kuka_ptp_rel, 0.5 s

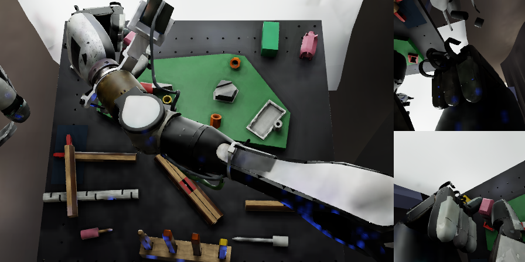R joints -13 -114 95 -86 -26 -38, 609 84 133, 37 -16 -92, -60 -79 -11, 15, tips 41 90 64, 42 50 70, 23 74 2, 36 73 -13, 47 71 -29. L joints 3 -60 93 14 58 13, 501 263 126, -7 -72 -69, 64 50 -59, 29, tips 35 -99 76, 32 -42 79, 25 -73 17, 41 -70 5, 56 -67 -8. Camera 153 -24 854, 38 1 -93, -4 -100 -3

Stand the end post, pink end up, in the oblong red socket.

R: PTP_REL {A1 -1.15, A2 -9.35, A3 9.14, A4 -0.74, A5 -4.56, A6 -6.66}
R: GRIP(0.0)
L: PTP_REL {A1 0.13, A2 0.32, A3 2.09, A4 -2.58, A5 1.54, A6 -1.37}
L: GRIP(35.3)
